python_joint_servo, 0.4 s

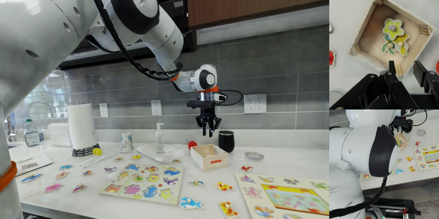R joints -13 40 -3 -82 4 119 3, 686 -190 134, -4 3 -100, 36 93 1, 30. Camera -8 -313 352, 88 46 -11, 46 -89 -7
arm.servo_j([-0.229, 0.691, -0.061, -1.429, 0.065, 2.077, 0.046])
arm.gripper.move(0.030)

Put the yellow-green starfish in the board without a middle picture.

arm.servo_j([-0.195, 0.657, -0.083, -1.488, 0.062, 2.139, 0.150])
